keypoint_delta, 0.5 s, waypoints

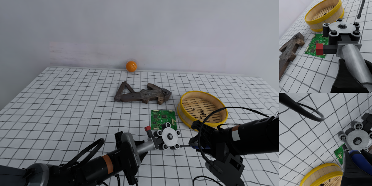R 181 361 172, -31 89 34, -77 -44 46, 20. L 26 422 187, 73 41 54, 36 45 -82, 29. Camera 512, 3 68 74, 100 -4 0

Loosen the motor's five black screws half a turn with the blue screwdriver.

R492487524474491500522509497 L500500500489488523510514476
